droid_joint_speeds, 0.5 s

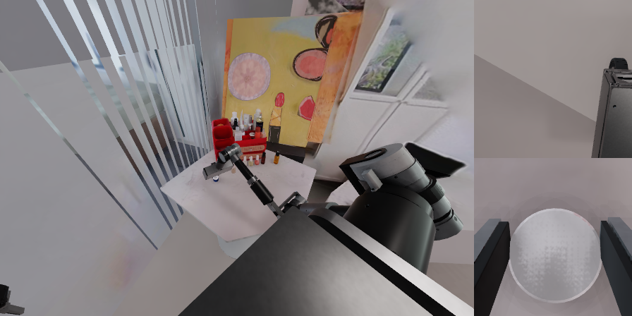R joints 125 -83 -94 -83 3 88 12, 694 -352 43, 49 -8 -87, -17 -99 0, 31. L joints -117 -88 102 -112 -11 139 -19, 533 416 147, -2 0 -100, 1 -100 0, 82. Torso joints 523. Base. Head -40 41. Camera 123 -49 722, 58 -48 -65, -64 -77 0

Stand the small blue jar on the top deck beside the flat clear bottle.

[0.17, 0.00, 0.03, -0.17, -0.01, 0.37, -0.02, 1.00, 0.00, 0.00, 0.00, 0.00, 0.00, 0.00, 0.00, 0.00, 0.000, 0.000, 0.000, 0.000, 0.00, 0.00]
